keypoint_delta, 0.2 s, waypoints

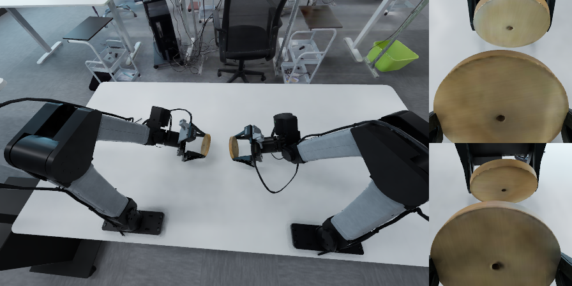R 62 543 295, -94 33 10, 9 -5 100, 90. L -69 551 315, 92 40 -2, -4 5 -100, 90. Camera 620, -4 86 50, 100 4 0

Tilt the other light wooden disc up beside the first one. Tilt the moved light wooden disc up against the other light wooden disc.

R493515496501491508495505476 L516515487501483502507497470
